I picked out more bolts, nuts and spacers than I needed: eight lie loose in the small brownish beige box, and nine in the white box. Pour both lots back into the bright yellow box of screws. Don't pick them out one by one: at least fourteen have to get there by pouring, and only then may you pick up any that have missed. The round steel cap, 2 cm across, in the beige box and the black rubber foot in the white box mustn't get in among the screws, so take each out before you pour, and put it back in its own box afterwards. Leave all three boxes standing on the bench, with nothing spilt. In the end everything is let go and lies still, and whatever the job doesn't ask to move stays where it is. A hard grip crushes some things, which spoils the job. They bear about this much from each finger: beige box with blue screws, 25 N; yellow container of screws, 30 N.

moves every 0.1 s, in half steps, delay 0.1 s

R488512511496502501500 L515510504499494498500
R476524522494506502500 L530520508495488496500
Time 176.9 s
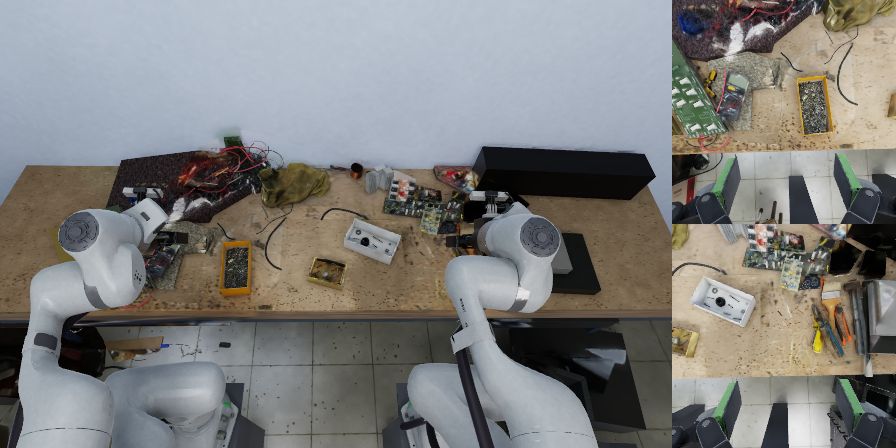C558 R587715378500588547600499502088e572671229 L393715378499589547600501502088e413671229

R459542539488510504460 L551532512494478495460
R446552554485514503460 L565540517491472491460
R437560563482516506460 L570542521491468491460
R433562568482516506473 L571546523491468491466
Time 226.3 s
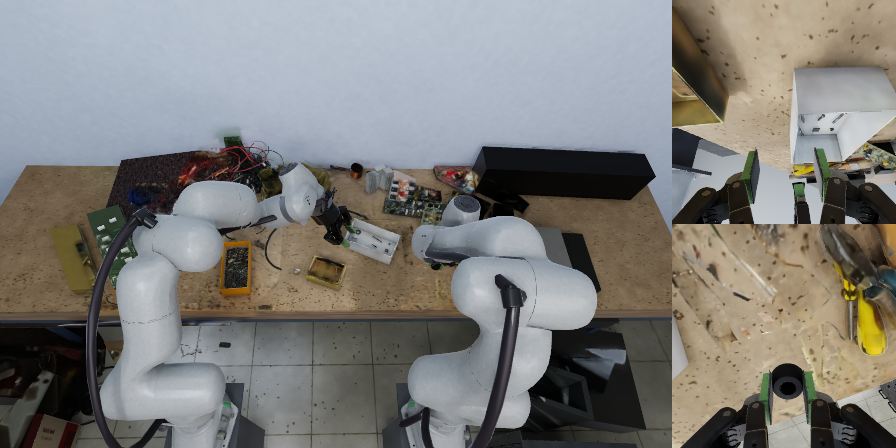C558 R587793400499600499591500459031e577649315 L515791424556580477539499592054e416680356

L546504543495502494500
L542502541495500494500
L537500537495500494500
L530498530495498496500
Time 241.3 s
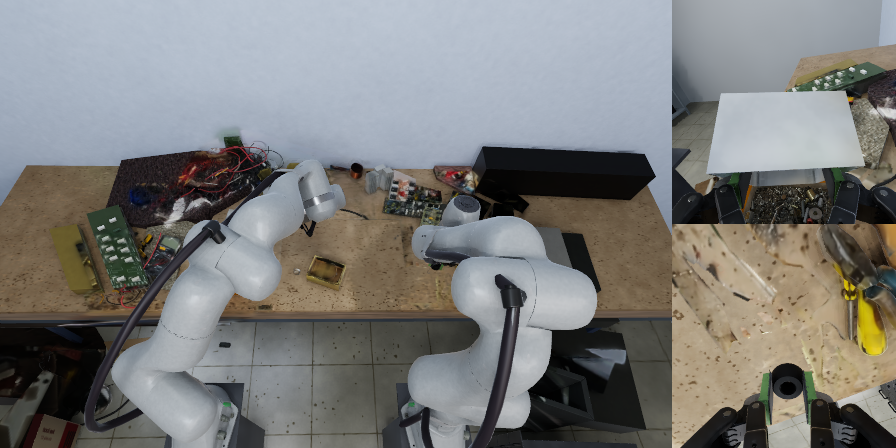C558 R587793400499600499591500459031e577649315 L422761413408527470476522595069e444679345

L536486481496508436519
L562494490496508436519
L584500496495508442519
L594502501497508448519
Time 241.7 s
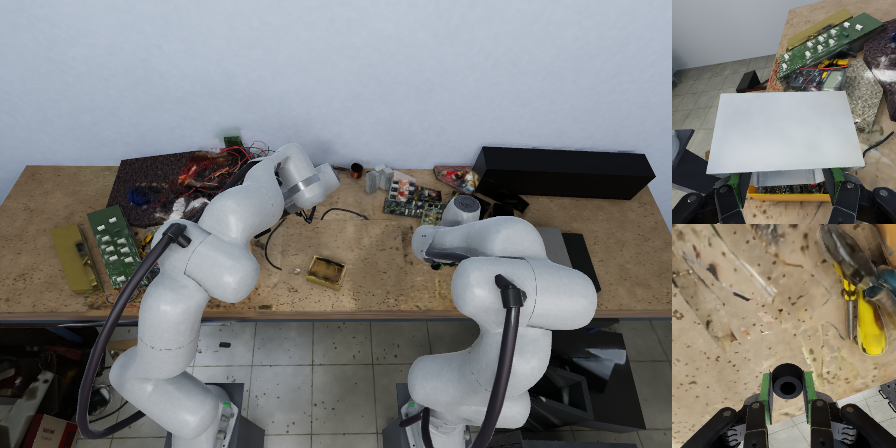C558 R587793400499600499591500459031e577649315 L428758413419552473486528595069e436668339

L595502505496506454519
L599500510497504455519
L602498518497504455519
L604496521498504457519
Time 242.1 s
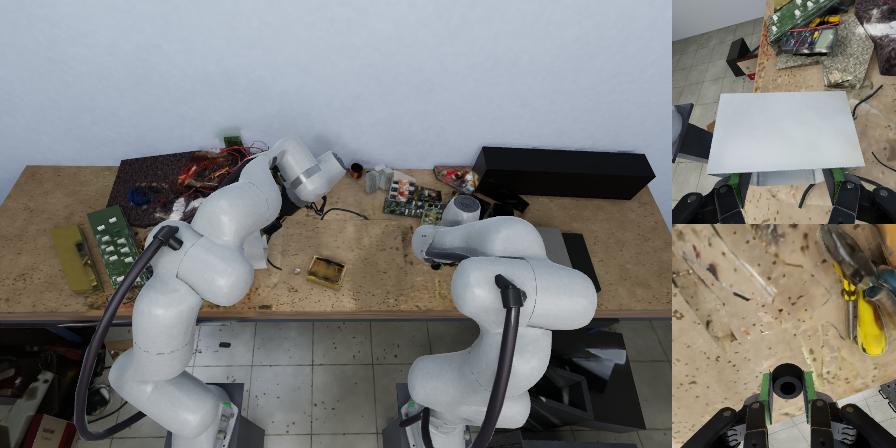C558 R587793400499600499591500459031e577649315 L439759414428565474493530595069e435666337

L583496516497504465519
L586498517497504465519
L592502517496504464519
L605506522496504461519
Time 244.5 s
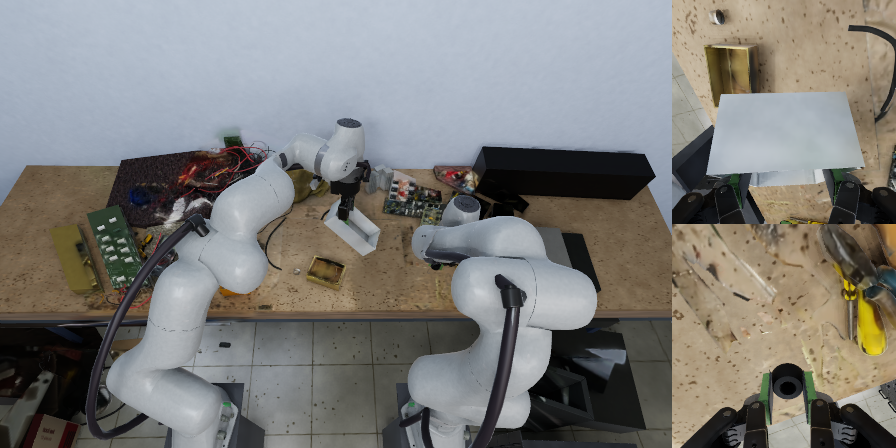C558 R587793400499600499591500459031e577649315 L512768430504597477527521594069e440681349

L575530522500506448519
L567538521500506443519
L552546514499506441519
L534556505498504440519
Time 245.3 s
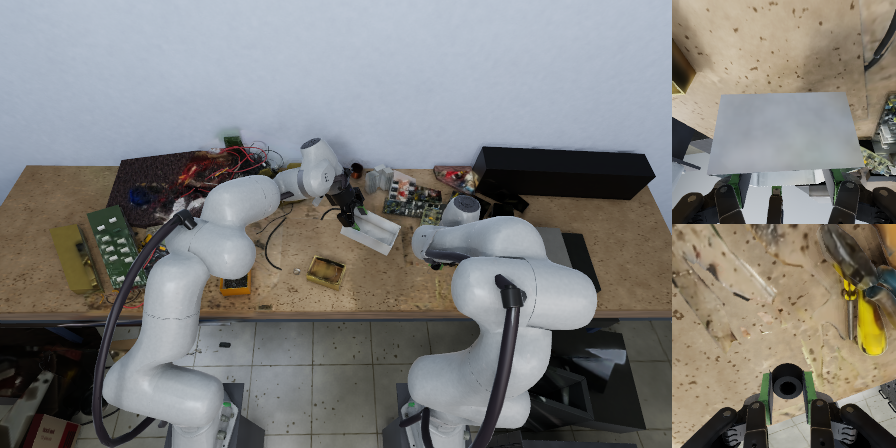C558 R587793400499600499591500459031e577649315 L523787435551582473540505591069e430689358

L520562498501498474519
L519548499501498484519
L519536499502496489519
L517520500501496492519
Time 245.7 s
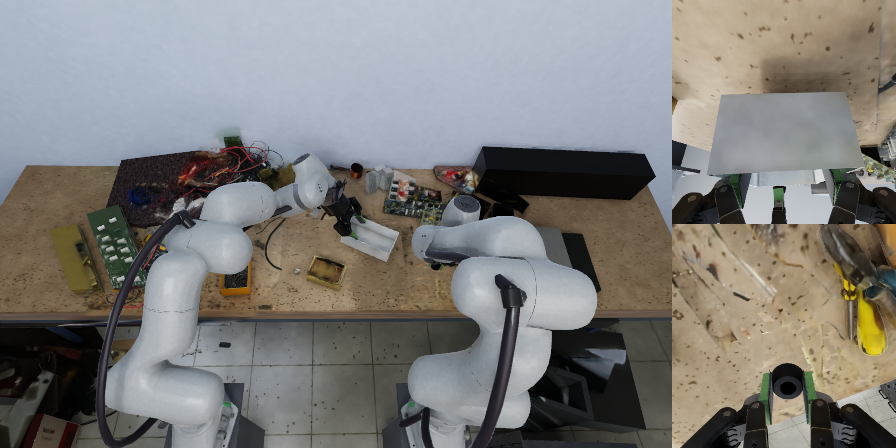C558 R587793400499600499591500459031e577649315 L523797435557578472541503591069e428694361

L515512504503496493519
L515510504503498493519
L515510507503498493519
L515512507503498493519
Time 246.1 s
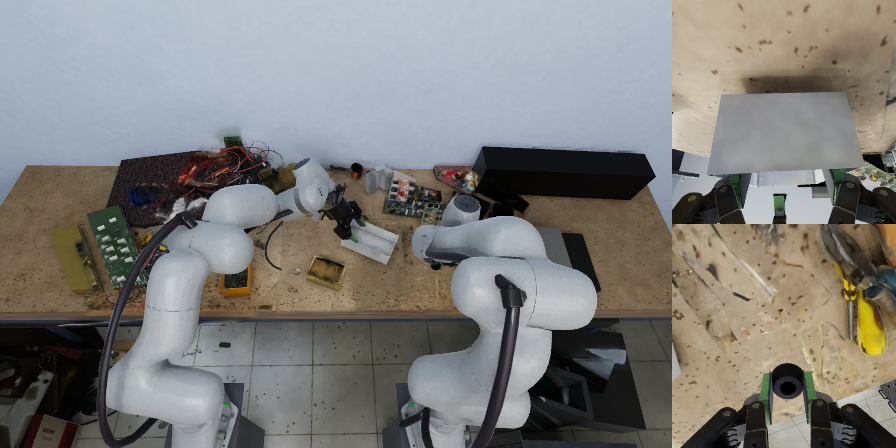C558 R587793400499600499591500459031e577649315 L524801434557577472541503591069e428696362

L516512508503496493519
L516512508503496493519
L515510511503496493519
L517506510503496493519
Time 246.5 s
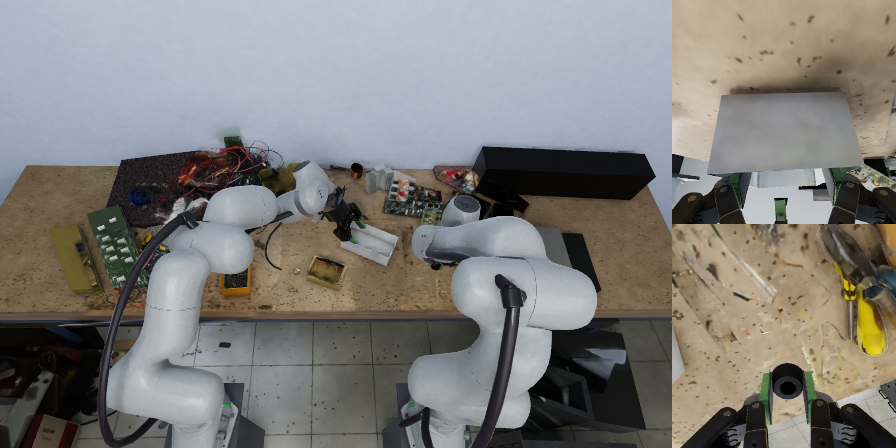C558 R587793400499600499591500459031e577649315 L523803434557577472541503591069e428697363

L517504510503496493519
L517502510503496493519
L517502510503496493519
L517502510503496493475
L513502508504498495475
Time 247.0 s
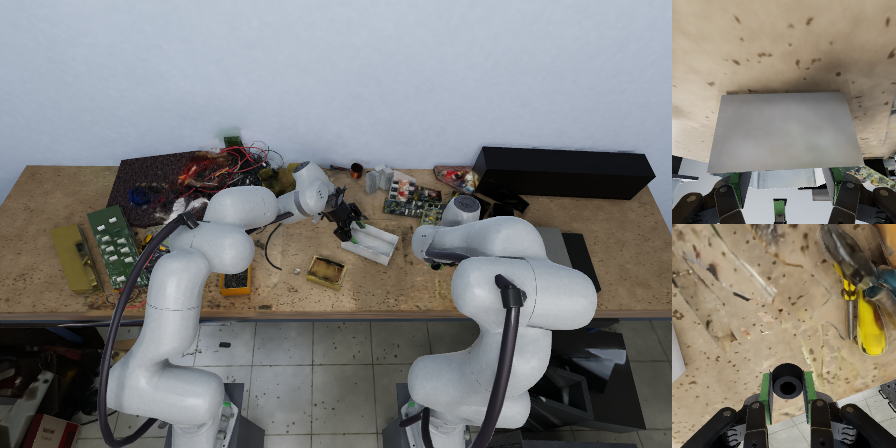C558 R587793400499600499591500459031e577649315 L524804434558576473541502591069e428697363

L509502506502498496475
L505502504
L504498502500500500488
L503494500
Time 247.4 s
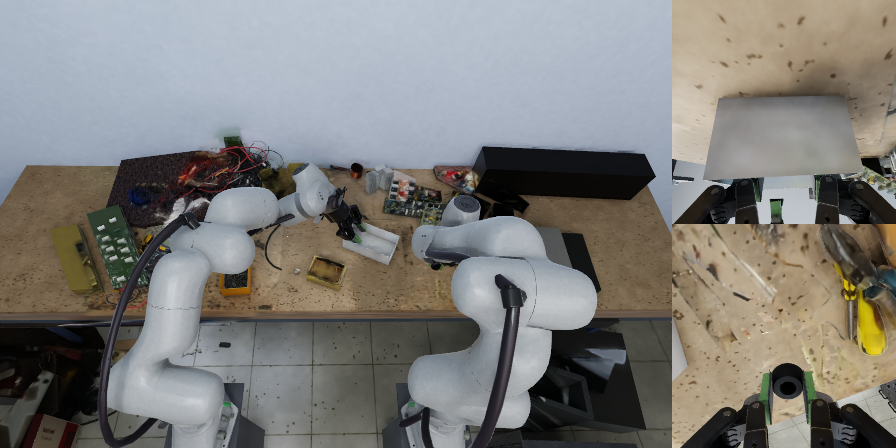C558 R587793400499600499591500459031e577649315 L525805435560576474540500592044e428698363

L503492500
L500500500
L500500500500500500500
hold
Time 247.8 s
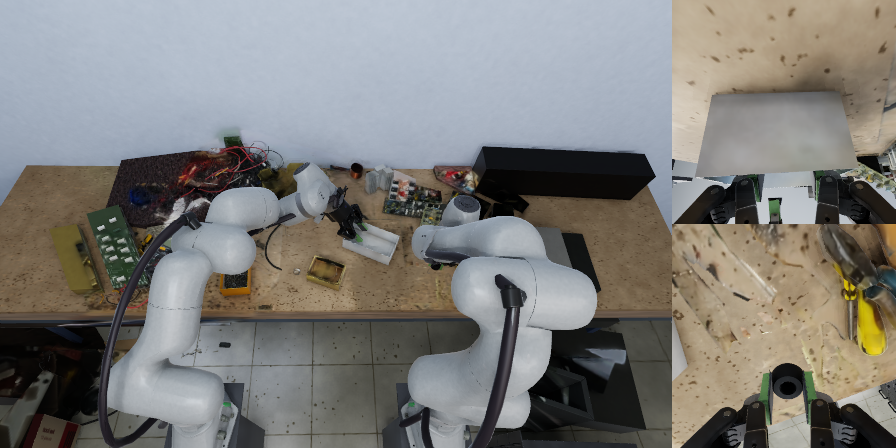C558 R587793400499600499591500459031e577649315 L526804435560576474540500592044e429699363

hold
L496480498500500500492
L493460497500500500492
L471432484501498509493
L446408467505498516500
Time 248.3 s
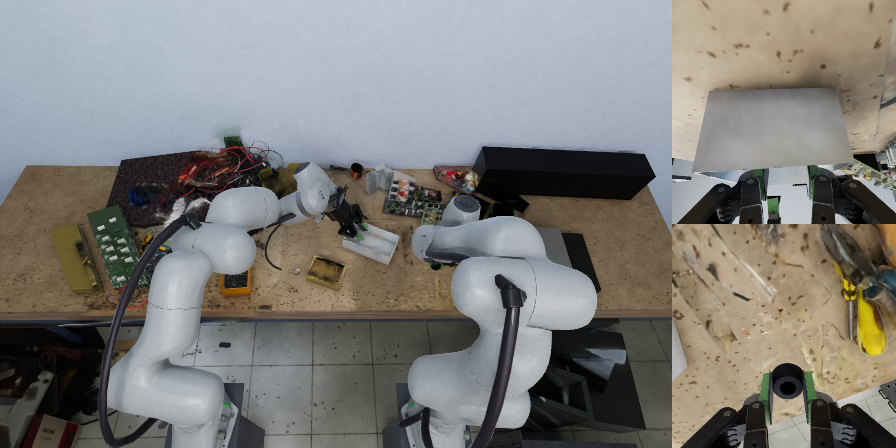C558 R587793400499600499591500459031e577649315 L527802437561576475540498592036e428696362

L420418447504496526500
L395442430506494535500
L376468422508492541500
L390490434507492537500
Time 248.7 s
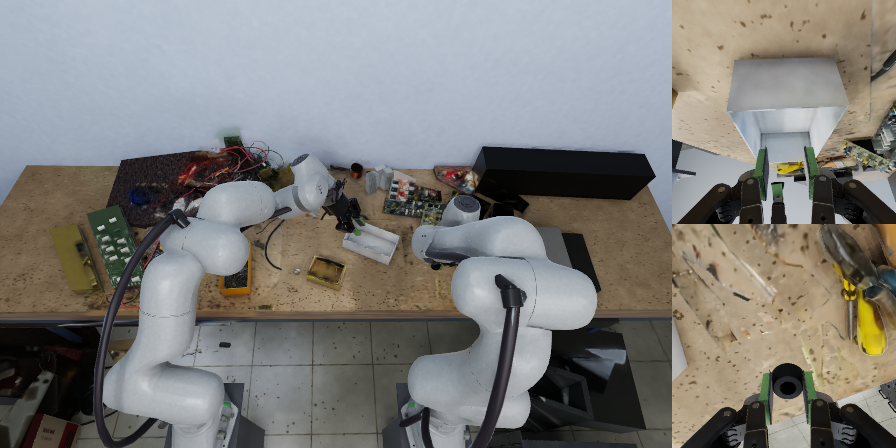C558 R587793400499600499591500459031e577649315 L522792433556580478539498592036e427686357

L390500434507492534500
L389504435507492534500
L385506433509492536500
L399502442508494531500
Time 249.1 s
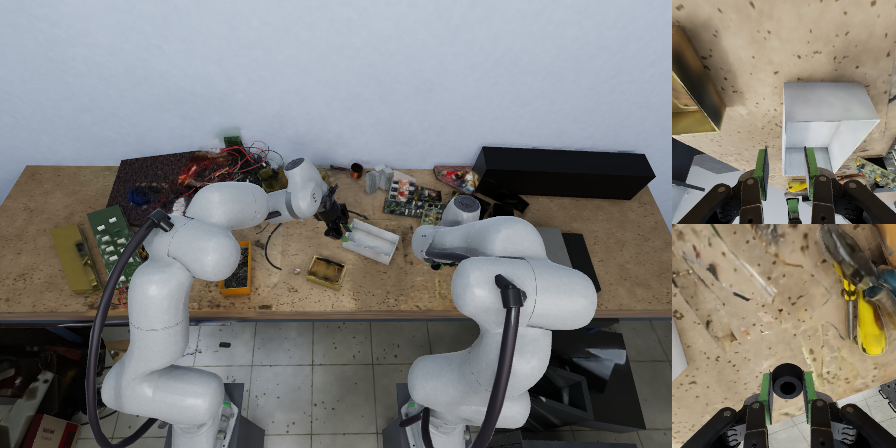C558 R587793400499600499591500459031e577649315 L508792425545588482536501593036e425674349

L398498441508494531500
L394498439511494532500
L386500435510494535500
L400500441510494530500
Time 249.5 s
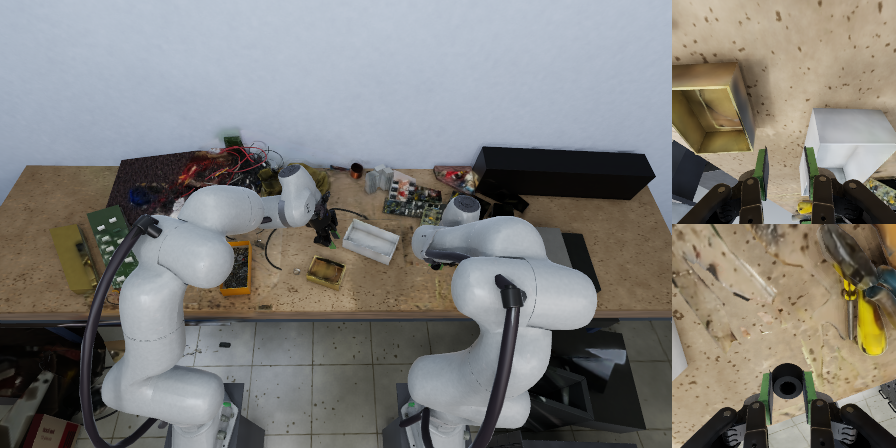C558 R587793400499600499591500459031e577649315 L497793419535593486534501594036e424667343

L399500440510492530500
L397502439511492532500
L389506435512492533500
L404502443510494527500
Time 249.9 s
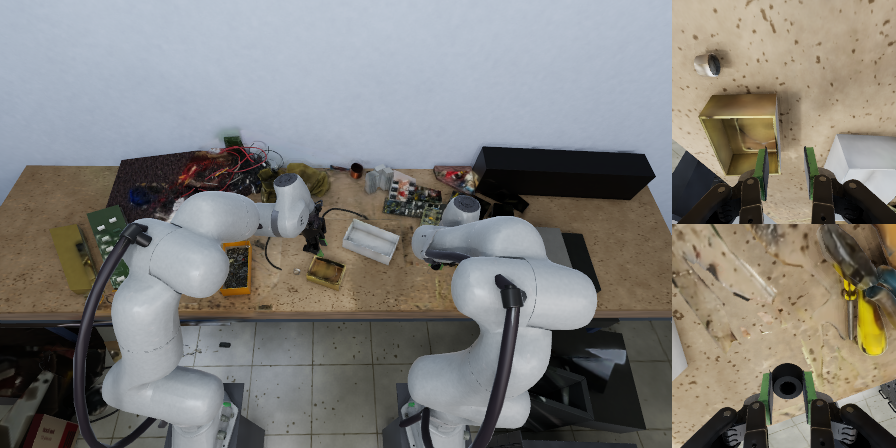C558 R587793400499600499591500459031e577649315 L488795414526596489532502595036e424662337

L408502445510494527500
L416504450510494527500
L422506453510494527500
L429504457509494526500
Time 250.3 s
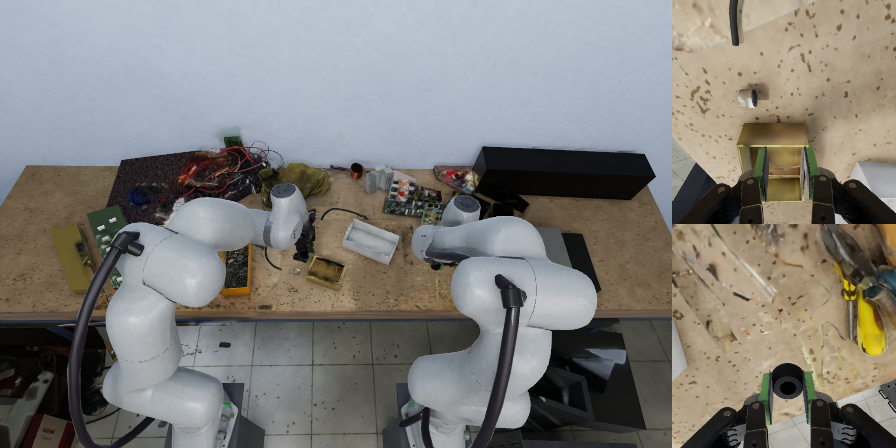C558 R587793400499600499591500459031e577649315 L477797408514599494530502595036e424658332

L439502463508494521500
L448498469507494517500
L454498474507496513500
L459500478507496513500
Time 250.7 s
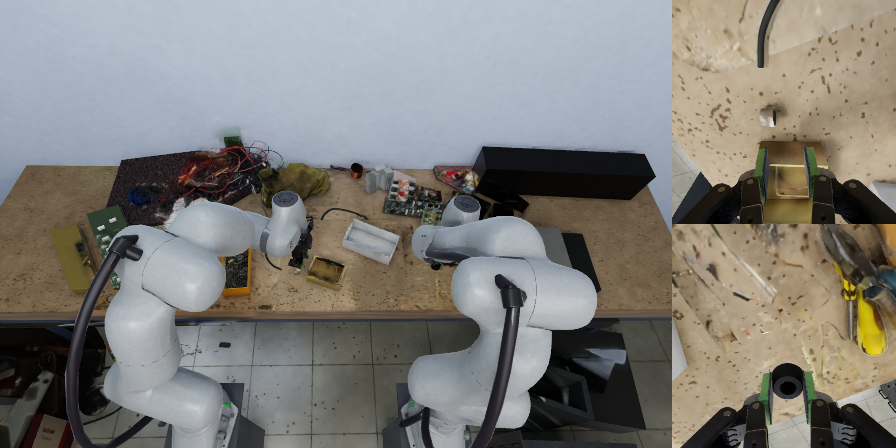C558 R587793400499600499591500459031e577649315 L473799405507600496529502596036e424657330

L460502479505496511500
L463504480505496511500
L465504479505498511500
L466504480505498511500
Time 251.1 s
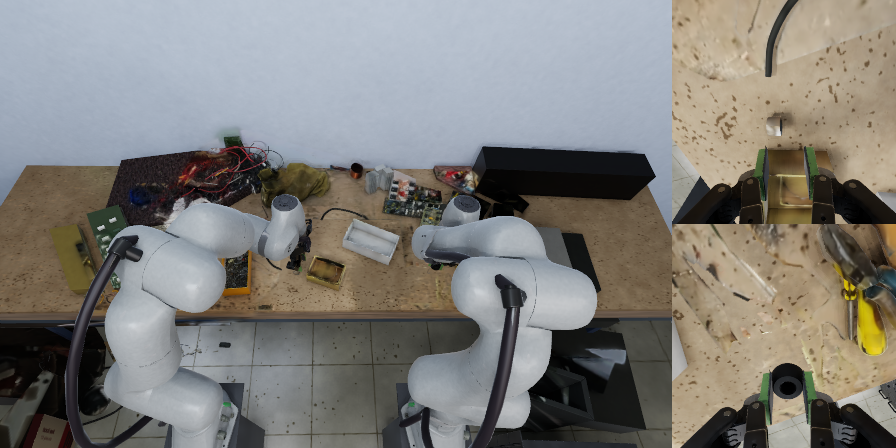C558 R587793400499600499591500459031e577649315 L470801404505600497528502596036e425657329

L470500482504498509500
L474496484505498506500
L476494488505498506500
L475494489505498506500
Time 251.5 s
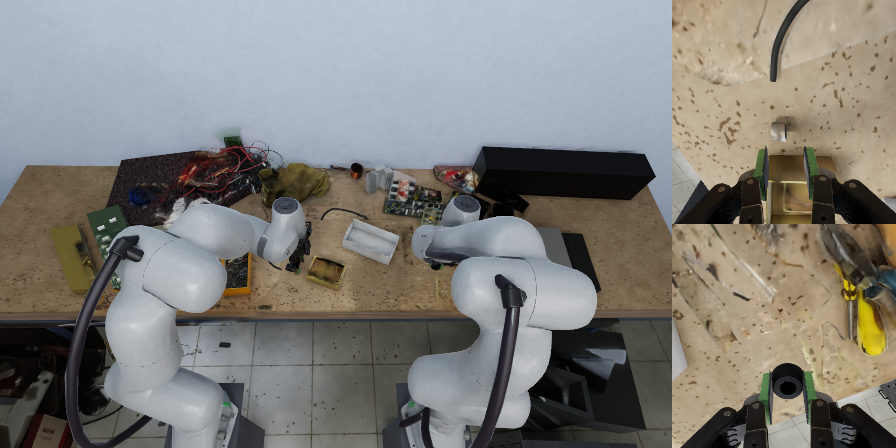C558 R587793400499600499591500459031e577649315 L469802403504600497528502596036e425657329

L476494488505498506500
L476494488504498505500
L479492488
L485490489
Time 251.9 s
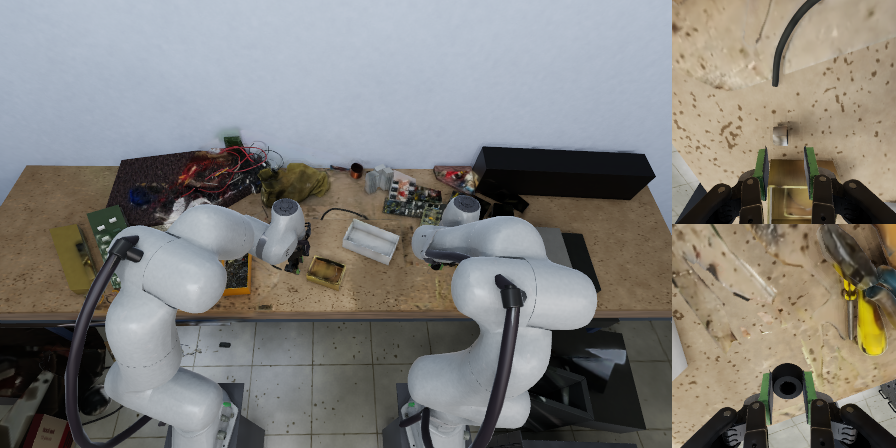C558 R587793400499600499591500459031e577649315 L468802402502600498527501596036e425657329

L491490494
L498492497
hold
hold
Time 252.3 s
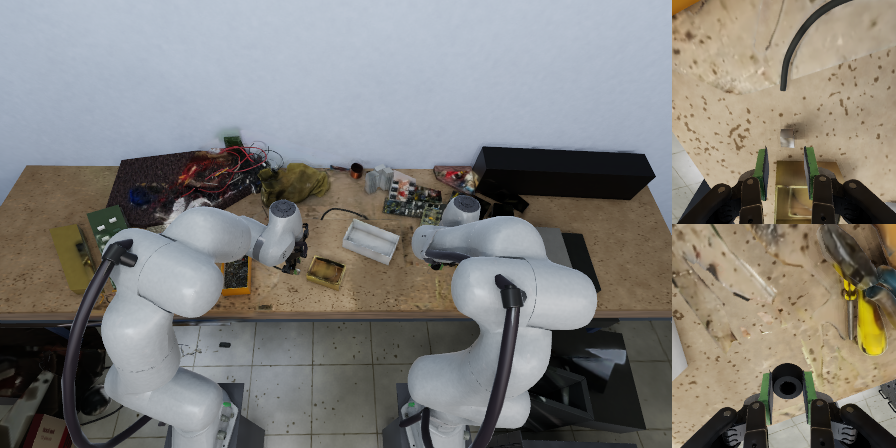C558 R587793400499600499591500459031e577649315 L466800401501600499527500596036e424656327

L501506502
L501506502
L501506502
L502506503
L502506503
L502506503
L502506503
L502504503
L501504504
L502502506
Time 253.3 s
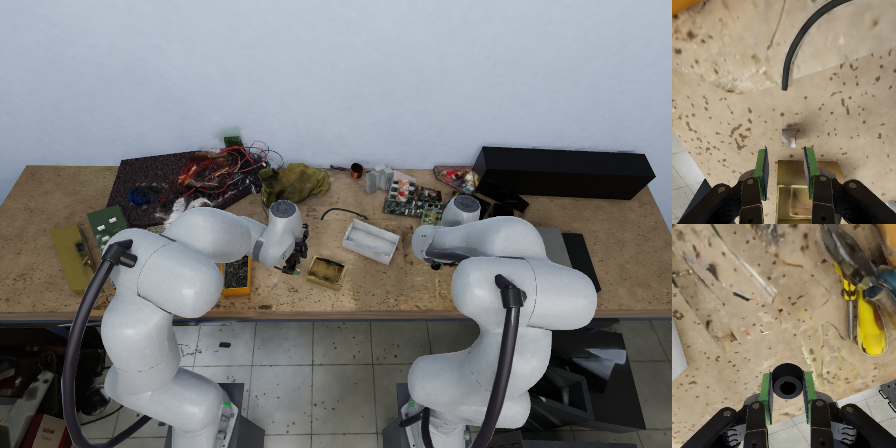C558 R587793400499600499591500459031e577649315 L466801401501600499527501596036e424655327

L502500506
L502500506
L501500504
hold
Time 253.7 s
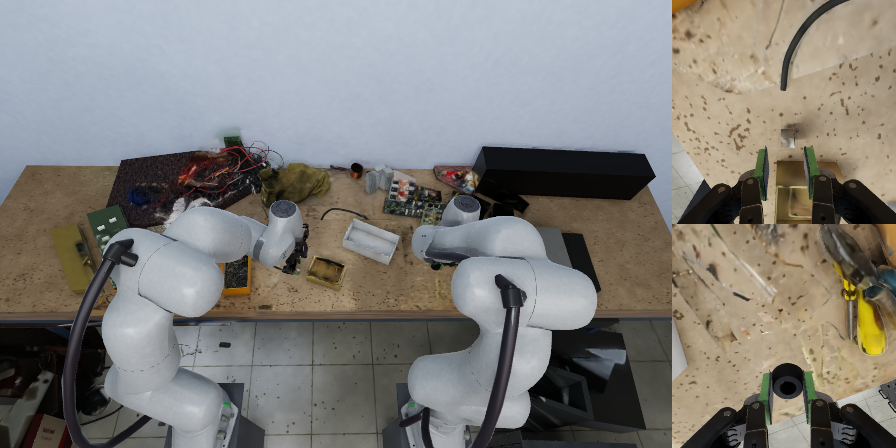C558 R587793400499600499591500459031e577649315 L466801401501600499527501596036e424656327

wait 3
L500516500
L501530502
L502540503
L504542505
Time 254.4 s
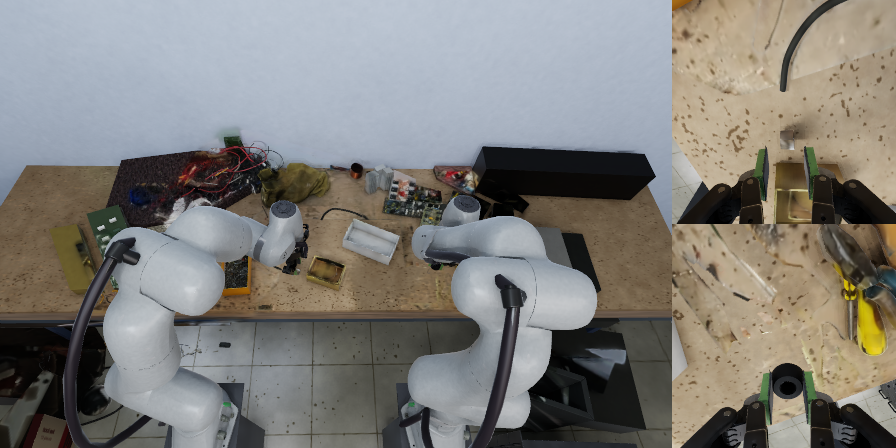C558 R587793400499600499591500459031e577649315 L466803401501600498527501596036e425657329

L504538505
L504530505
L505524504
L504520502
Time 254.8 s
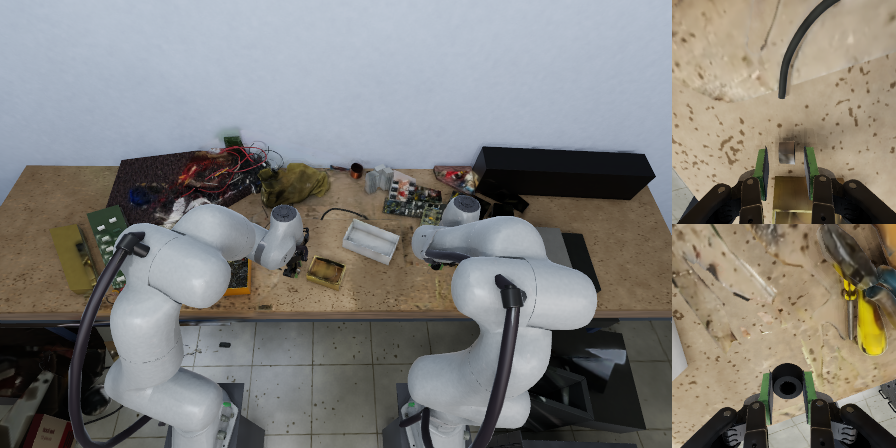C558 R587793400499600499591500459031e577649315 L466808401502600498527502596036e426659332

L504518502
L503518500
L503512500
L504508502
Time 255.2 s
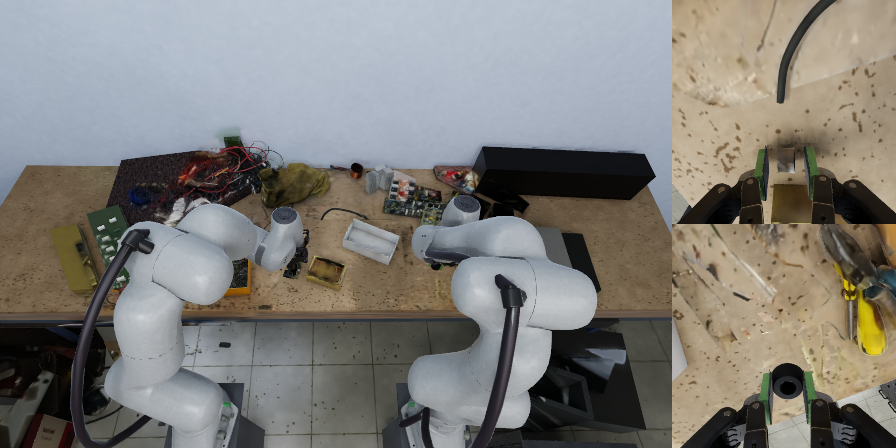C558 R587793400499600499591500459031e577649315 L466811402502600498527502596036e426661334

L504502502
L504500502
hold
hold
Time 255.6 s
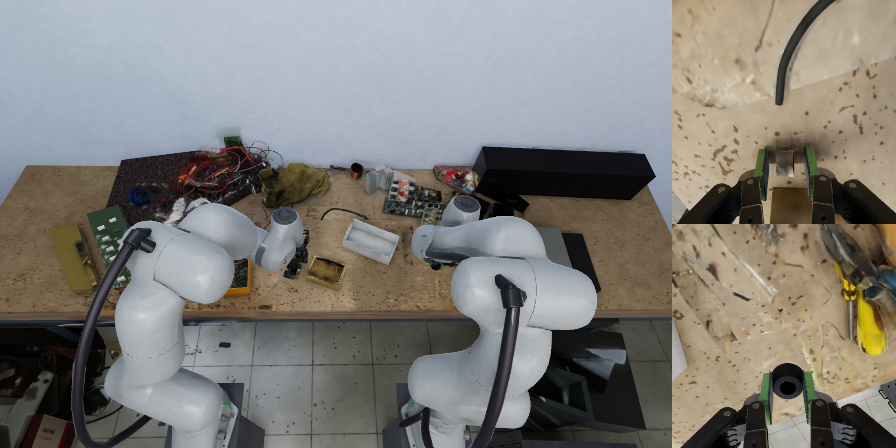C558 R587793400499600499591500459031e577649315 L466812402502600498527501596036e427661335

L503500498501498502464
L503500498501498502464
L502500499501500502465
L500500500501500502481
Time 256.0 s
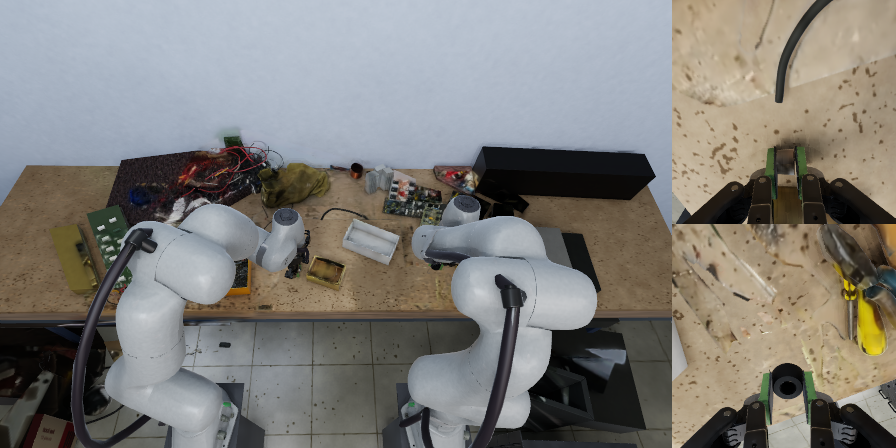C558 R587793400499600499591500459031e577649315 L467812402501600499527501596015e427661335

L497500500500500500486
L497500500500500500486
L497500500500500500486
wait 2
R494478505 L499474498
R489454508 L499448498
R458426523 L510402497
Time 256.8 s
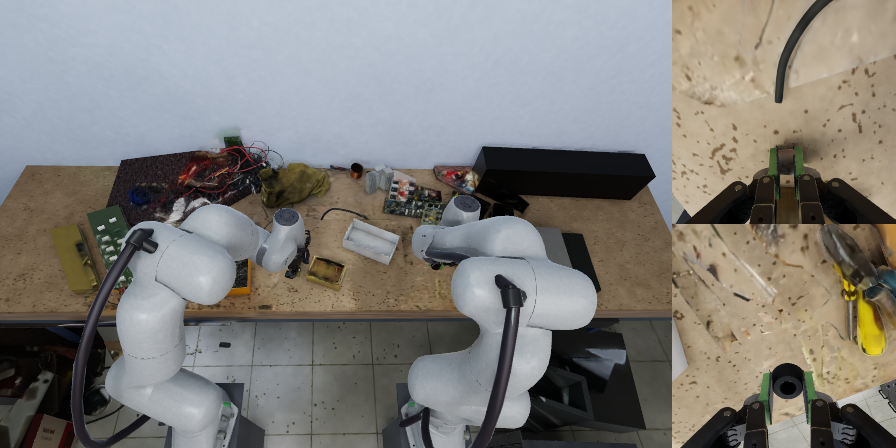C558 R587792401499600498591500459031e576648314 L467811402501600499527500596015e427660333

R428404537 L520360493498502501490
R407414543 L544360485497504500490
R401432544 L565378480497506500490
R406454541 L580408474496506498490
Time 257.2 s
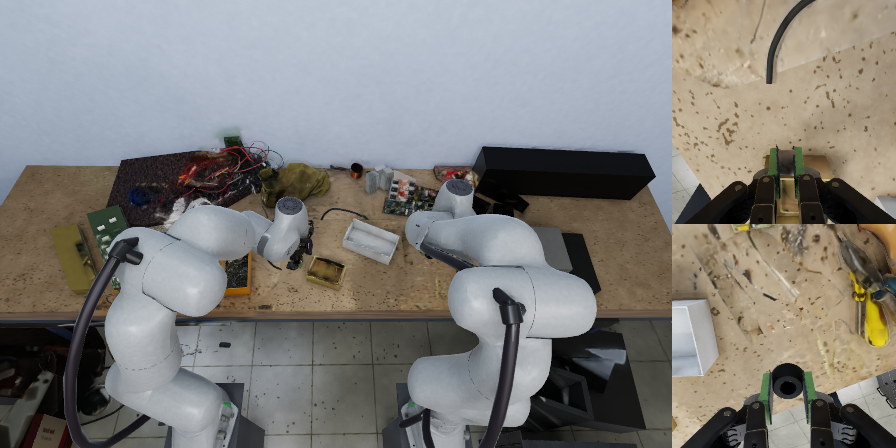C558 R579781406500600499592500460031e574647310 L470797404500600501529499596015e425656327

R432476529 L566446475496504498490
R435490533 L572484477493504497490
R432498539 L576512479493504497490
R421504548 L588528481493504497490
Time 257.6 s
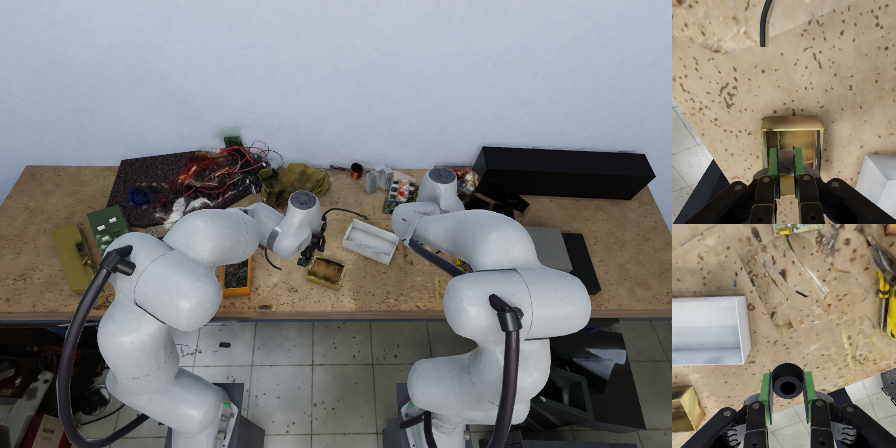C558 R568775411500600500592500460031e572647310 L480789402500600502532498595015e426654322

R432510542 L575528488493504497490
R430520546 L560544494494504499490
R428528550 L544558500
R420532556 L536570501
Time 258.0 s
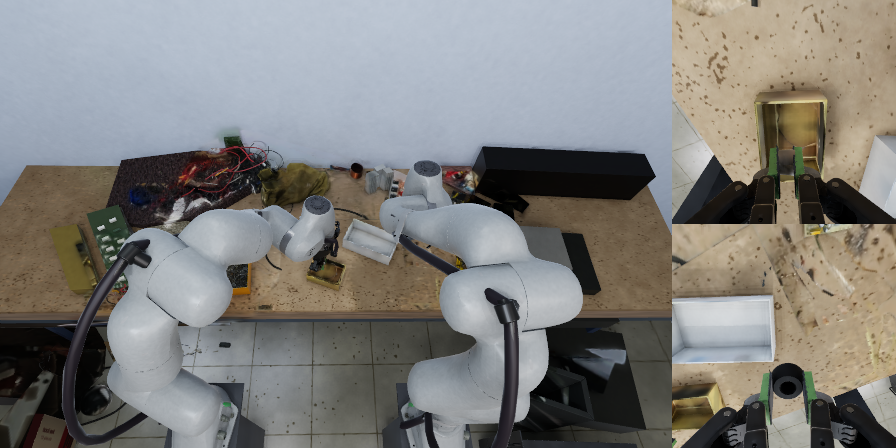C558 R556774416499600500591501459031e571648314 L490794399500600500534500594015e431657326

R437530546 L527558503
R440540546 L520550503
R441550548 L514542505
R437558553 L509538506
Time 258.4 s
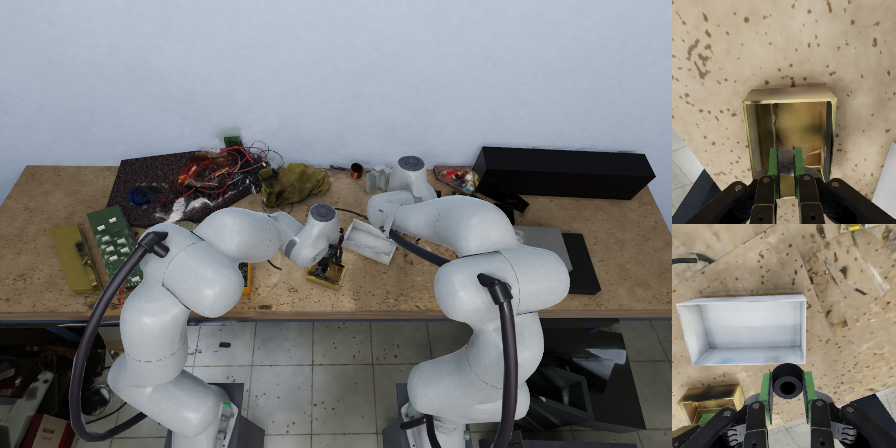C558 R547776421497600499591502459031e570651321 L492802399501600499535501594015e433661331

R449552545 L506528505
R455568543 L506524505
R462582540 L506522505
R462596543 L506522505
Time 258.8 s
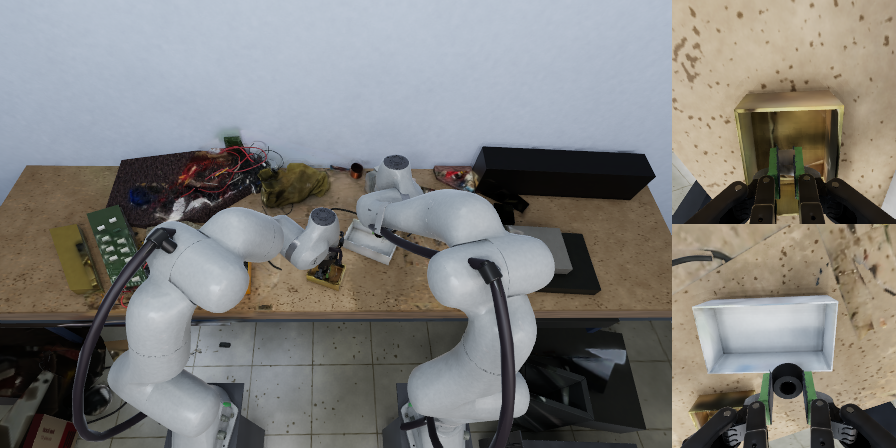C558 R539782425498600498591501459031e568655329 L492807399501600499535501594015e435663334

R471580536 L508516504
R480588530 L508516504
R493594525 L508516504
R501584522 L506514505
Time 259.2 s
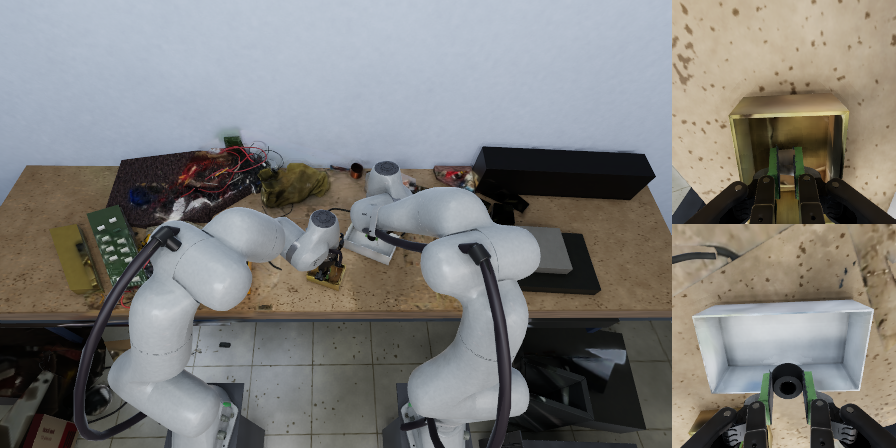C558 R534792427497600497591501459031e567660337 L493810399501600499535501594015e436665335

R503584518 L506510505
R500580517 L506506505
R500570517 L506502505
R499564516 L505500504
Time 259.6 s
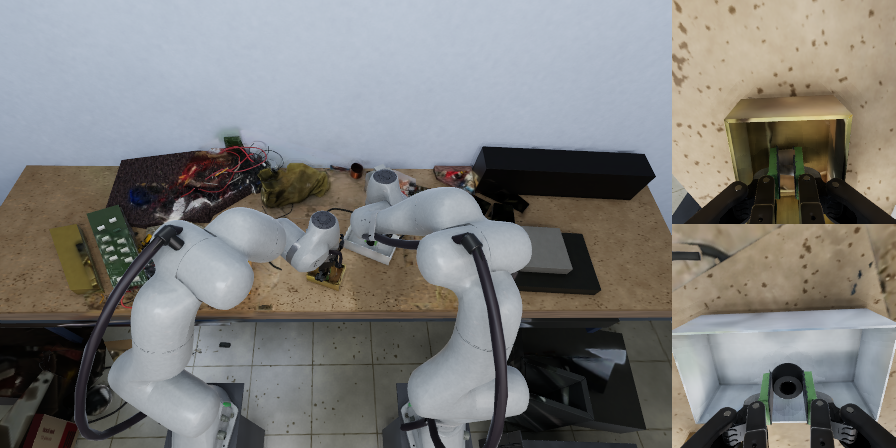C558 R534802428497600497591501459031e567664342 L493811399501600499535501594015e436666336

R501554514 L504500502500502500519
R502548516 L503500500500502500519
R502536516 L500480500500500500519
R502528513 L500460500500500500509
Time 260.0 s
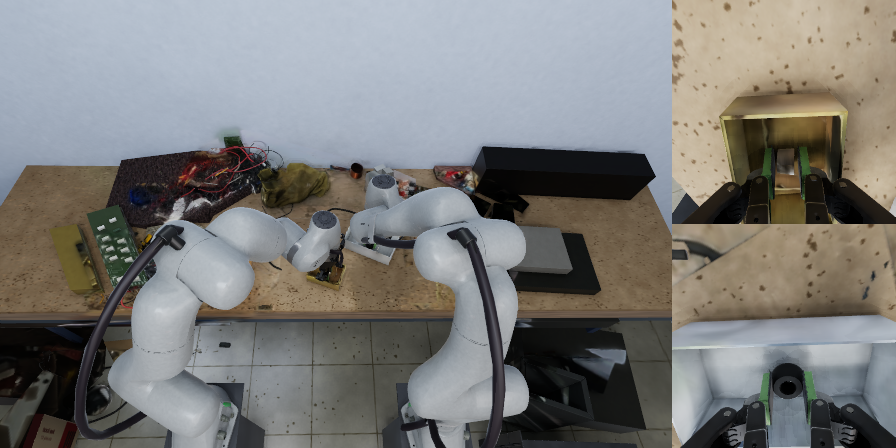C558 R534808428497600497591501459031e566667345 L493811400501600499535500594034e436665336

R502524513 L496430495
R501522512 L492404489
R501520512 L488384479
R501522512505500496514 L477380462496500501540
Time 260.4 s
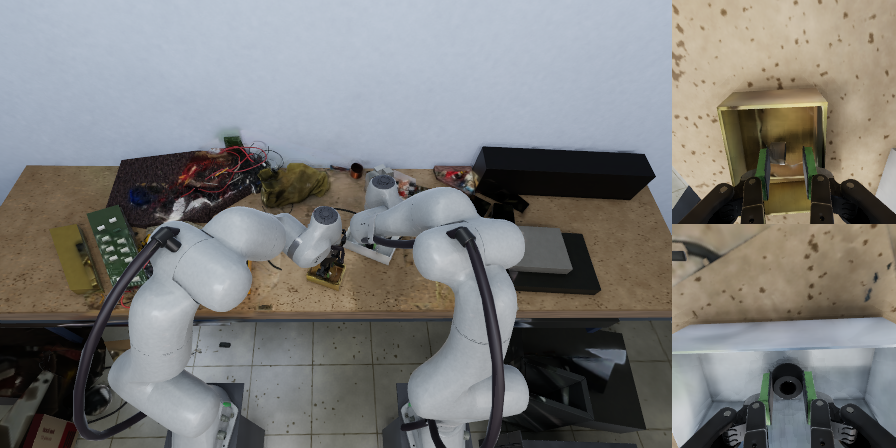C558 R534808428497600497591501459031e566667346 L494805402501600501535499594034e435663333

R500520510503500498511 L468384446494500499540
R500516507502500499511 L459400436494500499540
R501492504500500500506 L453420432495502496540
R502468503 L453434435495502496529
